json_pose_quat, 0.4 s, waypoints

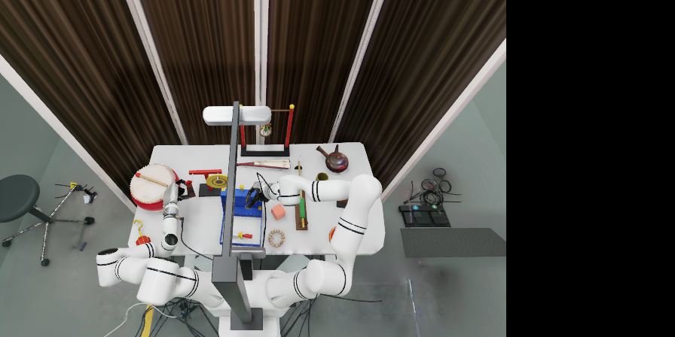R 310 10 295, -36 77 -52, 84 3 -54, 35, tips -10 94 118, -27 124 146, -23 74 84, -38 78 71, -54 82 61. L 453 275 156, 52 -71 -47, 84 53 13, 14, tips -6 95 111, 11 109 145, 15 79 82, 32 81 74, 49 84 68. Camera -158 -37 1309, 53 2 -85, 1 -100 -2
{"right": {"position": [0.310, 0.010, 0.295], "rotation": [0.477, -0.689, -0.535, -0.108], "gripper": 0.035, "thumb": [-0.010, 0.094, 0.118], "index": [-0.027, 0.124, 0.146], "middle": [-0.023, 0.074, 0.084], "ring": [-0.038, 0.078, 0.071], "little": [-0.054, 0.082, 0.061]}, "left": {"position": [0.453, 0.275, 0.156], "rotation": [0.474, 0.440, 0.737, -0.197], "gripper": 0.014, "thumb": [-0.006, 0.095, 0.111], "index": [0.011, 0.109, 0.145], "middle": [0.015, 0.079, 0.082], "ring": [0.032, 0.081, 0.074], "little": [0.049, 0.084, 0.068]}}

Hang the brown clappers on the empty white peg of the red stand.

{"right": {"rotation": [0.477, -0.689, -0.536, -0.108], "gripper": 0.042, "index": [-0.027, 0.122, 0.146]}, "left": {"position": [0.460, 0.267, 0.139], "rotation": [0.472, 0.442, 0.736, -0.201], "gripper": 0.000, "thumb": [-0.006, 0.095, 0.112]}}
